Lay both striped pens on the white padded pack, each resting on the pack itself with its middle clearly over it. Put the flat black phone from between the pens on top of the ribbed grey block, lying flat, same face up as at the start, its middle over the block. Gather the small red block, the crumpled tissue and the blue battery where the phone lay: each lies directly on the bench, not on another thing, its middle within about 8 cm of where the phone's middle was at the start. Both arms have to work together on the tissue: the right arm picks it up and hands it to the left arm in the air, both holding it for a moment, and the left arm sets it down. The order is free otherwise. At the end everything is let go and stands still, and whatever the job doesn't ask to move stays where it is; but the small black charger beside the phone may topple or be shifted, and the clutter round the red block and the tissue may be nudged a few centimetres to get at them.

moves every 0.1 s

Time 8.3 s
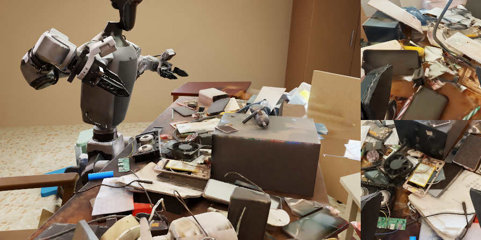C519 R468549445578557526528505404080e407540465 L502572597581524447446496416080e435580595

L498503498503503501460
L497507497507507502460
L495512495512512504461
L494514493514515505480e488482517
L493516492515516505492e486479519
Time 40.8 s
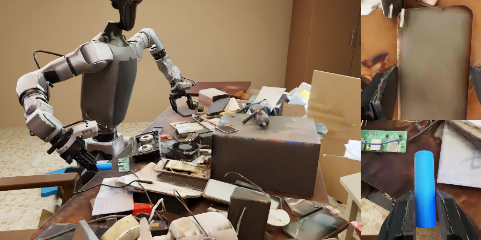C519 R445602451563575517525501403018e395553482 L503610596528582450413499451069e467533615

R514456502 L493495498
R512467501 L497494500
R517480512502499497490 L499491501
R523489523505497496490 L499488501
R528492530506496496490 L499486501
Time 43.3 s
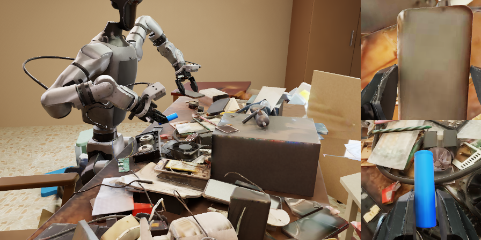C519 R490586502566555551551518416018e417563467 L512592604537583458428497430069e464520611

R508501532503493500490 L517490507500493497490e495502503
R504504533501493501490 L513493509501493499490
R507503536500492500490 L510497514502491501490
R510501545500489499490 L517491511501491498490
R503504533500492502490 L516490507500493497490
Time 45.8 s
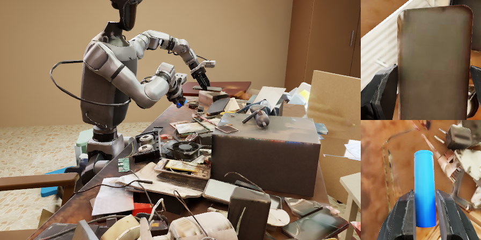C519 R501596574528571565590503457018e475566505 L532592625552584485476497403069e470534615

R507512525495496499490 L512489516502493497490
R506514528496496499490 L514490515502493497490
R506514532496497499490 L513490516501492497490
R507513525496498499490 L510490517502492497490
R506507514497499498490 L507490512502495497490
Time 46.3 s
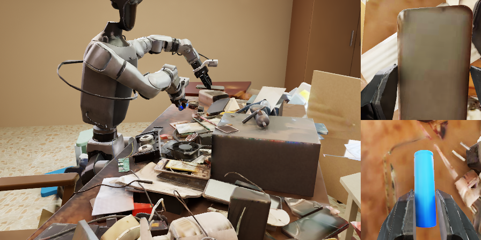C519 R503603585524575561591503460018e476562517 L536592630553584491486498401069e473538614

R505508508 L507497508501498497490
R503508507500498497490 L508502506501499497490
R502509509501498497490 L509503506501500496490
R502507508500498497490 L507501507502500496490
R501505507500498497490 L506500506501500496490
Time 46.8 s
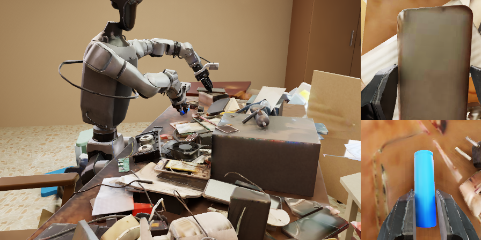C519 R504608587525576560591503459018e475562520 L537596631554584491487498401069e475542613

R501503506500497497490 L506499505501500497490
R501501506501497497490 L505500505
R500501507501497497490 L504501505
R500502506500498498490 L503502505
R500503505 L502503504
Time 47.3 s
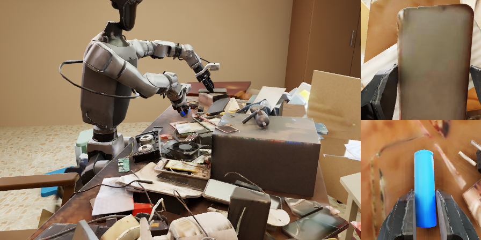C519 R504610589525574562591503459018e474562521 L539596632556582491487499401069e477544612

R499503502498498498490 L500502503
R499503500497498498490 L499502501
R499503499497498498490 L499503500
R499503498497498499490 L499502500
R499502498497498499490 L499502500
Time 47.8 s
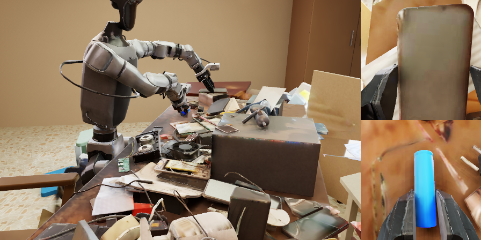C519 R504610590525573563591503460018e474562522 L539596633556582492486499401069e477544612

R499503498497498499516 L499502500500500501514
R499503498497498499516 L499502500500500501512
R499501499498499499512 L499502500500500501510
R502500498 L498502501
R502500498 L498502501
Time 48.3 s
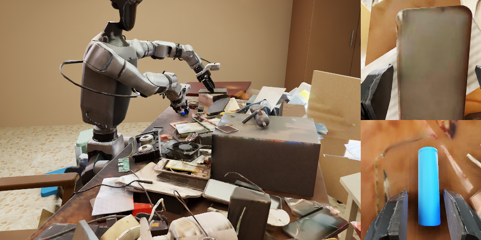C519 R503610589524575562592503461032e474562522 L539596632556582491486499401079e477544612

R502500499 L498502501
R502500499 L498502501
L498502501
L498502501
L498502501
L498502501
L498502501
L498502501
L498502501
L498502501
R500489500 L498491501
R500478500 L498480501
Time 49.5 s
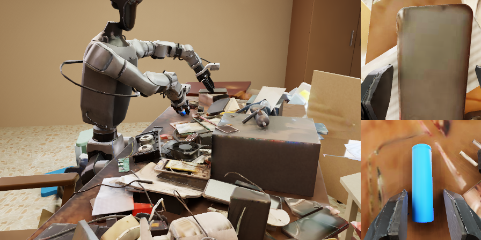C519 R505610587526577559592499460032e475561521 L538596632555583492487499401079e477543612

R498467498 L497470495
R494459499505498501500 L499460491
R495466487505503499540 L498471481500506497460
R497474477506508497540 L498483472500512497460
R498479474506510496533 L499489470500515496468
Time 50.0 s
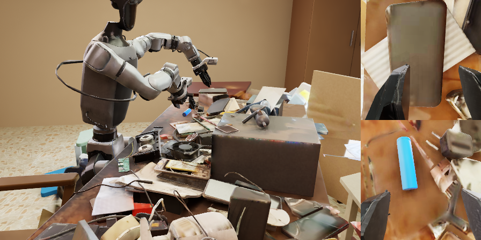C519 R506601579532577556589497454065e477562514 L534589629550586491482500402046e472536614

R500478472506511495515 L502487468500517495487
R501477472507511494505 L501489469500517495500
R502478471507511494500 L499490471500516496500
R504478471506511494500 L499490471500516496500
R504479470506512494500 L499489471501516496500
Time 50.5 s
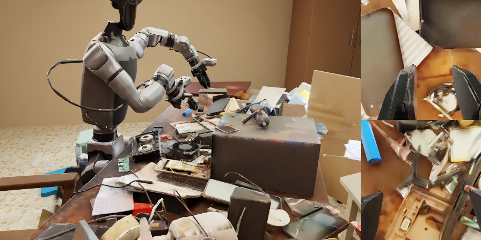C519 R508596560550572548576491435078e471571502 L531588616547586479458501409034e468530614

R504480468506513494500 L498489472501516496500
R504481467506513494500 L498490472501516496500
R505483466505513494500 L498490472501516496500
R505484465505513494500e490503475 L498490472501517496500
R503487480505508496500e497497478 L500491482501511496500
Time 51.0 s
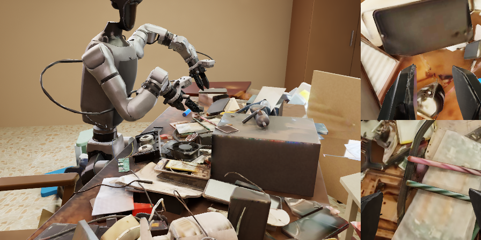C519 R511593542565567536558486420078e464576494 L527588604542586470439501421034e467527614

R502488482505507497500 L500491482501511497500
R500490480506508498500 L499490480502512497500
R503491468505512497500 L498490476502515496500
R503490478505509497500 L501489481501512496500
R503491478504509497500 L502488480501512495500
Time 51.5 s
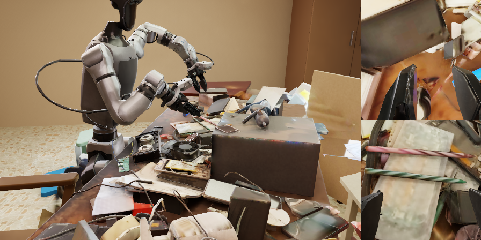C519 R512591529572564526545485412078e460576485 L524588597535587465427502432034e466526614

R504493472504510497500e489496480 L501489478501513496500
R505494464504513497500e485495477 L499490473501516496500
R504492478505509497500 L502489481501512496500
R503493480505508498500 L500490479500512496500
R504495472504510499500 L499491477500513496500
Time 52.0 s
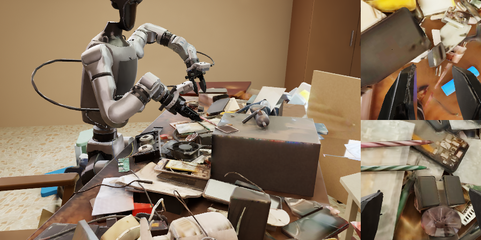C519 R513592515576563513530484406078e454575478 L521588589529587461417503445034e467527614

R505497464504512499500 L498491473501516496500
R504495477505509499500 L500491479501512496500
R505496476504509499500 L500491480501512496500
R505497470504510500500 L498491478500513496500
R505500462503512501500 L497492474500516496500
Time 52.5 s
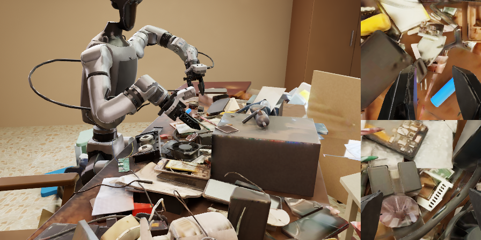C519 R514593500576565501514485402078e449573473 L518589580521588457408503461034e468529614

R505498473504509500500 L499491481501512496500
R505499474504509501500 L499492481501512496500
R505500468504511502500 L498492479501513496500
R505502461504513503500 L496493475501515497500
R505500474504509501500 L498492481501511496500
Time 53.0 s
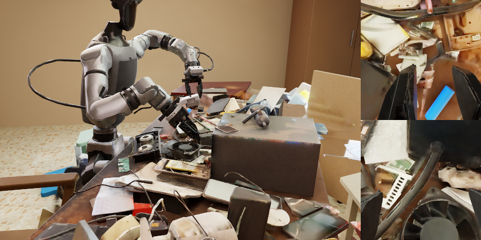C519 R514595486572569491501486401078e446570469 L515589572513588455403503477034e470533614

R505500473504509501500 L498493483501511496500
R505500468503510501500 L496494480501513496500
R505501460503512502500 L495494476501516496500
R505499471503509500500 L497494483501512496500
R505496485502505499500 L494496480501514497500
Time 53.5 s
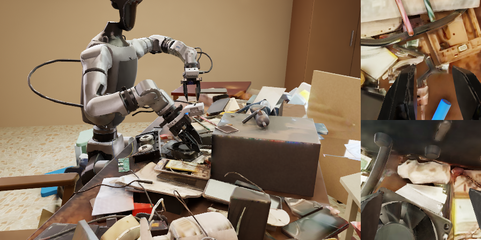C519 R515598472565574483487488402078e445568467 L511589564505589455400504496034e475539613

R506493496502502497500 L489499473502518498500
R505493499502501497500 L485500466502523498500
R504493500502501497500 L484502468503523498500e522522485
R504493500502500497500 L483504469503523498500e522520483
R504493501502500496500 L484503469503523497500
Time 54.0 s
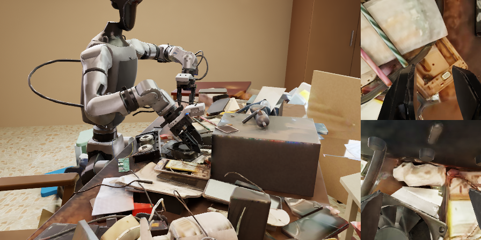C519 R515598471565573482486489402078e446568467 L503592549489590458404501528034e484548606

R504494501501500497500 L485503470503523496500
R502495500 L482505470502523497500
R501499500 L481507470502523498500
L482506470502523498500
L490503481502515498500
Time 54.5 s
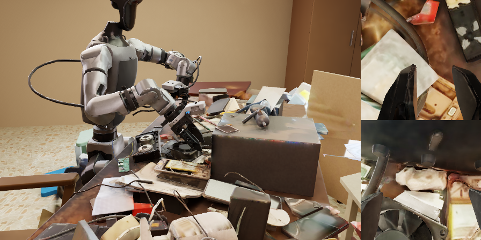C519 R516597471567572483485490402078e446567467 L493596536476591467419500559034e493553594

R500500500 L492502483501514498500
L492501482500514498500
L491500478499516498500
L496499487500510497500
L497498489499508497500
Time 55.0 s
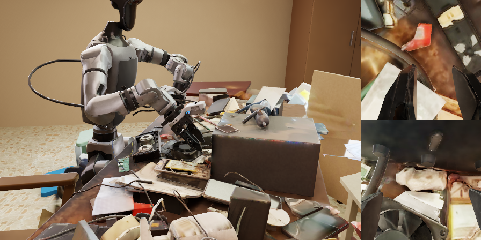C519 R516597471567572483485490402078e446567467 L489599530471592475430498572034e497554586

L497497489499508498500
L497497487499508498500
L498496488498508498500
L499496490498507498500
L500495491498506498500
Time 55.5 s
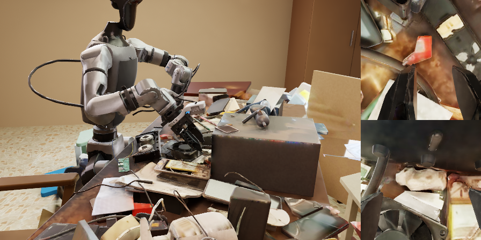C519 R516597471567572483485490402078e446567467 L486600527468592478437496577034e498555582

L500495491498505497500
L500494492498505497500
L499494492498505498500
L500494492498505498500
L501494493497504498500
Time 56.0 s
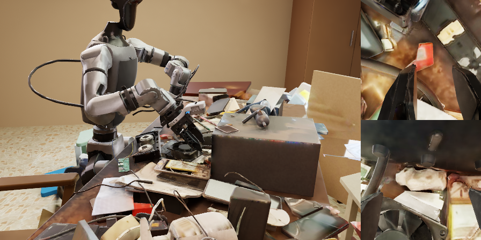C519 R516597471567572483485490402078e446567467 L485601525467592480440496580034e498555579

L502494495497503498500
L503493496497502498500
L503493496497502498500
L502493496497502498500
L502493496497502498500
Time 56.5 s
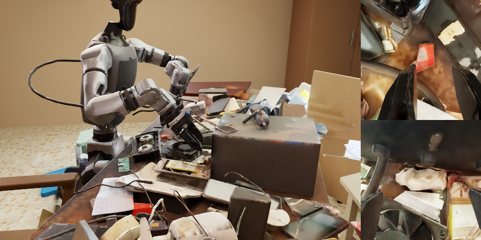C519 R516597471567572483485490402078e446567467 L485600524467592480441496581034e499555579

L502494497498501498500
L502495497
L501497499
hold
hold
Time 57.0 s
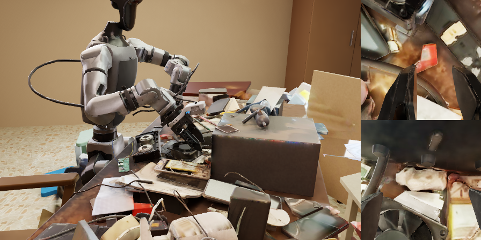C519 R516597471567572483485490402078e446567467 L486599524468592479442499581034e499555579

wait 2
L500504498500501500500
L500507496
L498515496
L495520497
L494520498
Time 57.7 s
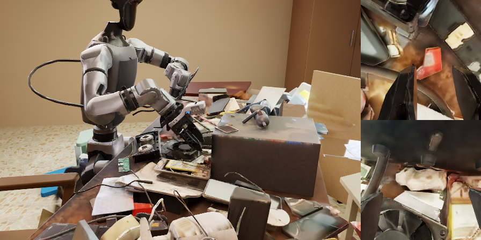C519 R516597471567572483485490402078e446567467 L485603522468592479442499582034e498557578

L495516498
L496514499
L496512499
L496510499
L496509499
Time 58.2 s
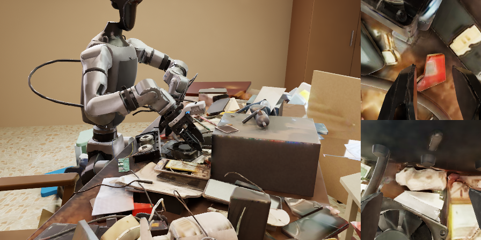C519 R516597471567572483485490402078e446567467 L484608521469593479442499581034e497559576

L496508500
L496508500
L496508500
L497506500
L497504501
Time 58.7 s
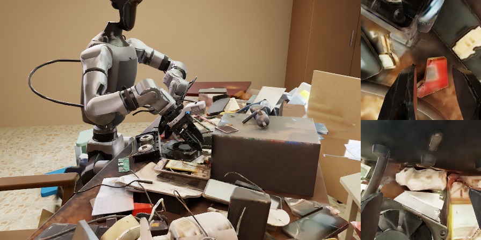C519 R516597471567572483485490402078e446567467 L484610521469593479442499581034e497560576

L497503501
L497503501500502501466
L497503501500502501466
L497503501501501501480
L498503501501500500481
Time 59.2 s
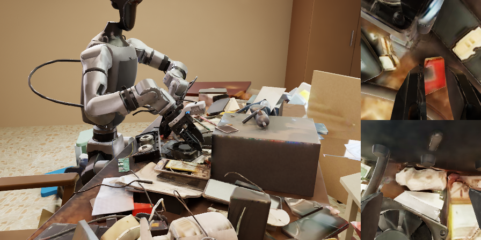C519 R516597471567572483485490402078e446567467 L483610521468592479443500582020e497560576

L498502502501500500481
L498502502
L498502501
L498502501
L498502501
L498502501
L498502502
L499502502
L498502501
L498502501
L498502501
L498493501
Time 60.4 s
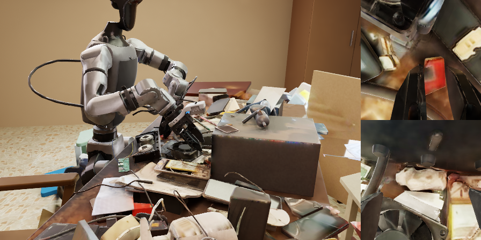C519 R516597471567572483485490402078e446567467 L483610521469593479443500582020e497560576

L498484501
L499469507
L501457511
L501468523499499501490
L500483531
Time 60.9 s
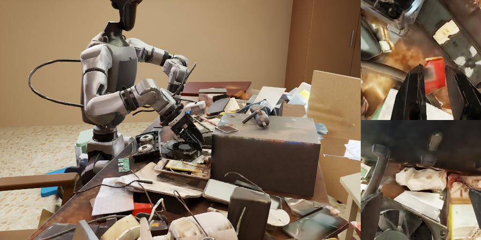C519 R516597471567572483485490402078e446567467 L484599526469593480442498582020e499554580

L501493537498499501490
L500494536498500500490
L500494536498500500490
L501494535497500500490
L501494536497500500490
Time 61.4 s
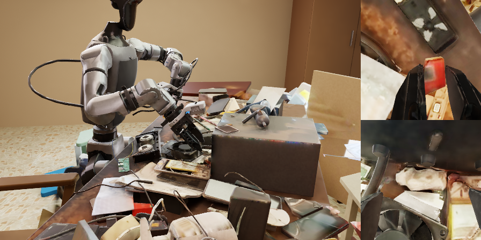C519 R516597471567572483485490402078e446567467 L486598547470593479437497578020e489549601

L501494535497500500490
L501494534
L502495535497500500490
L504495536497499500490
L504495536497499500490
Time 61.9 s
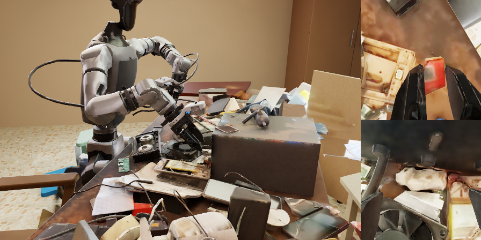C519 R516597471567572483485490402078e446567467 L487597565470593478435497576020e476539612

L504498535497499500490
L504502536498498500490
L504504538498497501490
L504510538499497500490
L503514535
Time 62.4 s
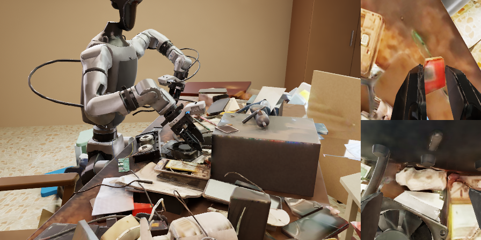C519 R516597471567572483485490402078e446567467 L489600580471592475433499574020e470533614

L502515530500498500490
L502512526
L502508517
L501508512
L500510509
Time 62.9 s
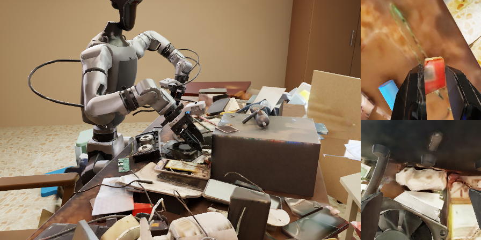C519 R516597471567572483485490402078e446567467 L490605588471592474433499574020e470535615

L500510509
L500508509
L500506508
L500506507
L499505506
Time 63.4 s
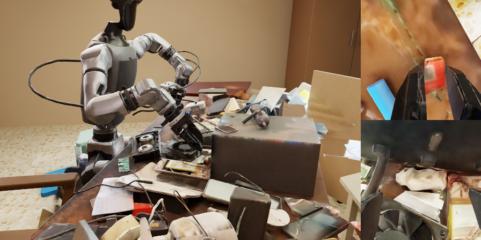C519 R516597471567572483485490402078e446567467 L490609590471592474433500574020e471537614

L499505506
L499504506
L500503505
L499501505
L499501505
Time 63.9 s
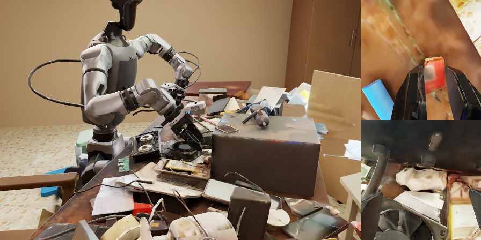C519 R516597471567572483485490402078e446567467 L490610590471592474433500574020e472538614

L499501504
L499501504
L499501504501497501516
L499501504501497501516
L499501504501498501512
hold
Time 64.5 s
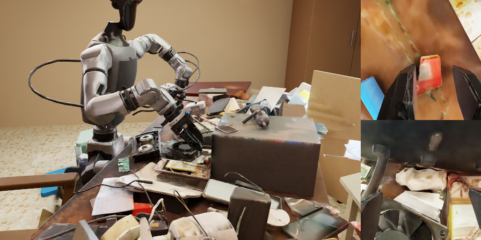C519 R516597471567572483485490402078e446567467 L490610592471592475431499573035e472538614

hold
hold
hold
hold
hold
R503503500500501502500 L501493500
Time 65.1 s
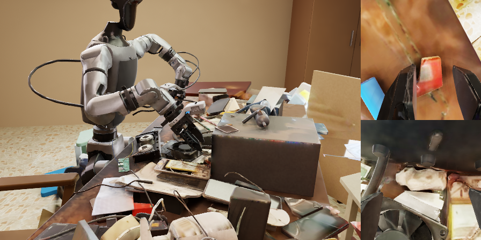C519 R516597471567572483485490402078e446567467 L490610591471592474431499573035e472538614

R507505499500503503500 L501487500
R512510498501505505500 L501478499
R513513497501506507500 L501475497
R508511497500504506500 L501481496
R504514496499503504500 L501487496
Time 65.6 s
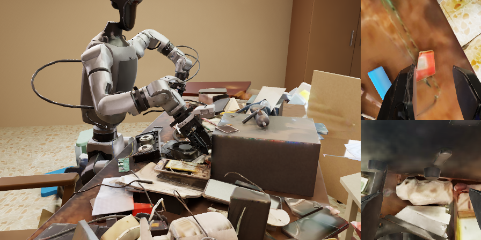C519 R521600471561576480480490402078e453567469 L490602592471592475430498572035e469533615

R503516497 L501489497
R505515499 L502489498
R505512499 L501491497
R503511499 L502493498
R502510500 L502494498
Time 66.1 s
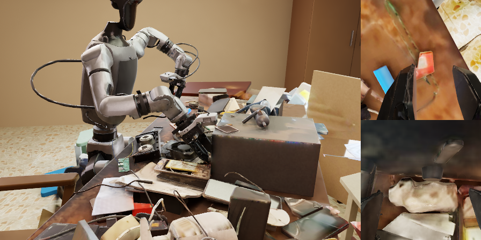C519 R522605470561577479479490403078e453568470 L490599592471592474431498572035e468531615

R502508500 L502495498
R502508500 L502495498
R501508500 L502495498
R500508501 L502495499
R500507501 L502496499
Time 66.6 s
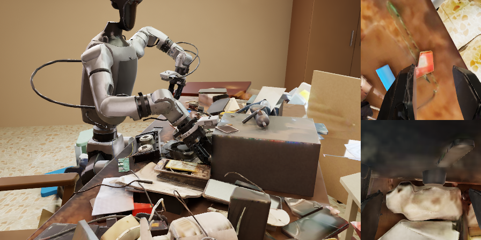C519 R524607470562576479479490403078e454569470 L490597592471592474431498572035e468530614

R499506501 L502497498
R498505501 L502498498
R498504502500499501460 L502499499
R498504502500499502460 L502499499
R498504502500499501460 L502499499
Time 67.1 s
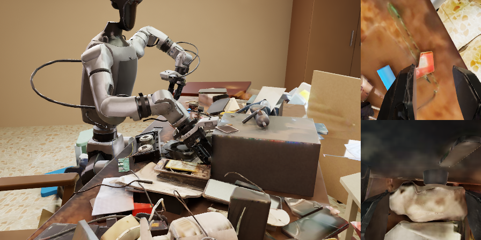C519 R524608470561576479479490403064e454569471 L490597592471592474431498572035e467530614

R498503501500499501460
R498503501500500501460
R498503501500500501460
R498502501
R498502501
R499502501
R499502501
R499502500
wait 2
R496493501 L502499495498498501507
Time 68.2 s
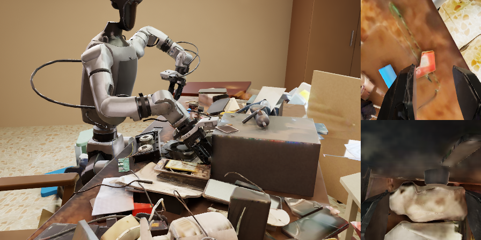C519 R524608470561576479479490403064e453569470 L490596592471592474431499572036e468530614

R493484502 L504498491496497502507
R489471504500495496490 L505497487494496504500
R485463506500489492490 L506497487494495504500
R489464505500489490490 L506497489495495503500
R492459510501489487490 L506496488494495504500
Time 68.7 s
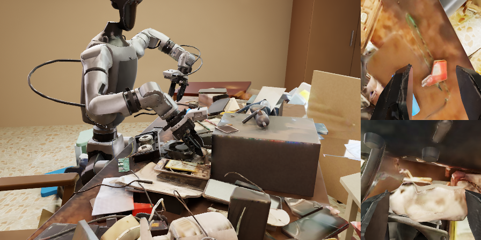C519 R516601471564575484488489401064e447567467 L492595587468589466428500569041e469532614

R492455512502489485490 L507496486493495504500
R490456511501490485490 L508496486493495504500
R499465513497488483490 L509495484493494505500
R507474515493487481490 L510494481491492506500
R511479513489487480490 L510494479490491507500
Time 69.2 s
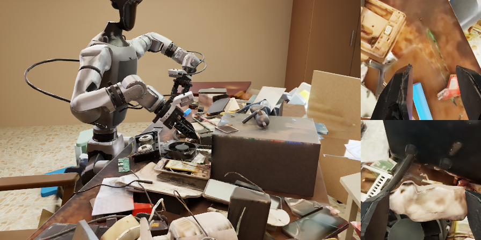C519 R512590478578562497506488401064e436565464 L495593580464581453422501562041e472537614

R511481514488486480490 L511493479490492507500
R510482515488485480490 L511493478490492506500
R510482516488485479490 L512492478490492506500
R510482517488485479490 L511493478490492507500
R509482518488484479490 L512492478490492507500
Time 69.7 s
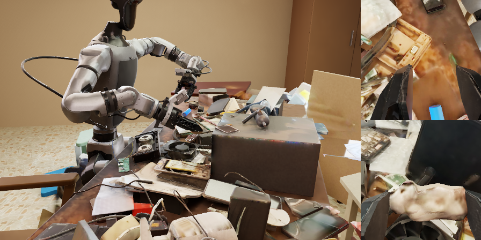C519 R514588484590543507522469407064e431565464 L499591570462569438415501553041e476541613

R508483517488484480490 L512492479490491506500
R507484517488484481490 L512492478489491506500
R506484518488484481490 L512492477489492506500
R505485518488484481490 L512492477489492506500
R504486518488484481490 L513491478490492506500
